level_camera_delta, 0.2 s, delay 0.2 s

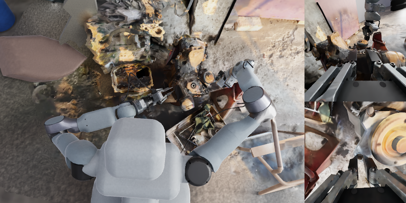R 447 1260 632, -18 94 30, -77 -32 55, 13. L 127 1095 483, 84 16 52, 46 28 -84, 18. Camera 1575, 1 94 35, 100 -1 0

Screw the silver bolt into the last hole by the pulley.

R499500500492542514487 L500500500500500500501
